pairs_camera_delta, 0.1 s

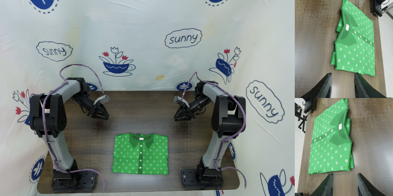R 156 107 832, -78 57 27, 5 -38 93, 27. L -218 98 825, 74 60 30, 12 33 -94, 26. Camera 880, 3 -56 -83

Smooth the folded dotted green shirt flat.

R: position x=+28 y=-7 z=-9 rotation rx=+6.4 ry=+4.0 rz=-2.2 grip=+1 | L: position x=-33 y=-7 z=-7 rotation rx=+8.7 ry=-3.3 rz=+2.7 grip=+1
